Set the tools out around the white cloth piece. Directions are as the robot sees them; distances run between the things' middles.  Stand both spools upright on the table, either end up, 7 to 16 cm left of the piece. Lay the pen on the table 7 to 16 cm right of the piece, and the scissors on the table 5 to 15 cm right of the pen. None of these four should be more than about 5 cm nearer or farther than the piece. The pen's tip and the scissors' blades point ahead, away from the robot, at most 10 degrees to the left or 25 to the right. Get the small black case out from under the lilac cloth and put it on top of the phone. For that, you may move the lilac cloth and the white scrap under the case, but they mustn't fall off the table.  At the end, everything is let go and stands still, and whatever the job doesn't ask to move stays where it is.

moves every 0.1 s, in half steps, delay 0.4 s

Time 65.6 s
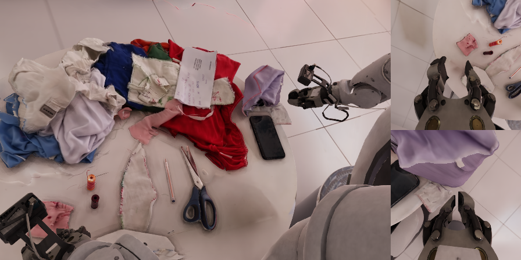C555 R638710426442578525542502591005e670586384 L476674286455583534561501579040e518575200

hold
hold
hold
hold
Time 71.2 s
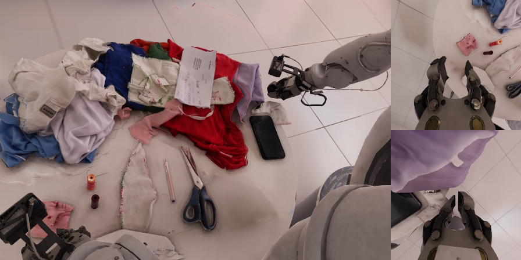C555 R622709428458590515535501594005e656583385 L476674286455583534561501579040e518575200

R491500484497500493500e502496501
R495504482496504492500
R493504483496502492500
R490502483497500493500
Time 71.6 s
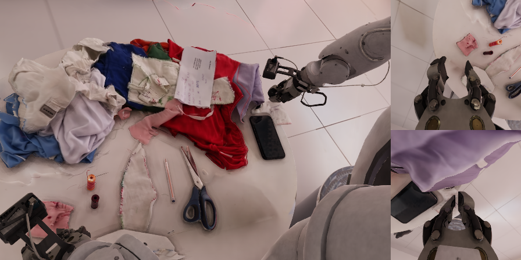C555 R619707421470595511536501593005e652574387 L476674286455583534561501579040e518575200

R493502485497500493500
R495502487
R494506491500502497500
R496510492498502496500
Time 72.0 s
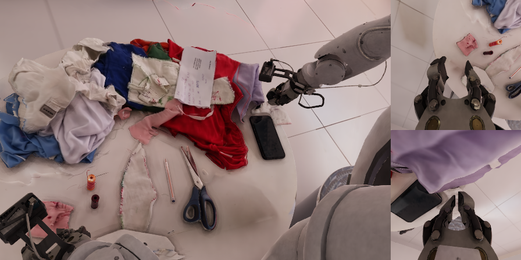C555 R619708418476597509538501593005e651574387 L476674286455583534561501579040e518575200

R496508495
hold
hold
hold
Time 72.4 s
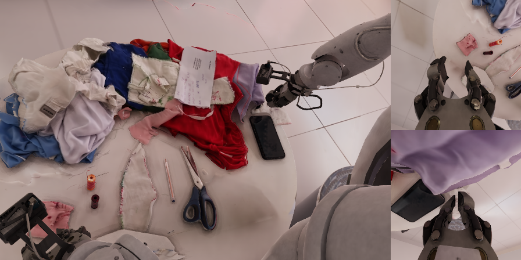C555 R618709415479597508538501592005e650574387 L476674286455583534561501579040e518575200

hold
R498502499
R498504499
R501506498
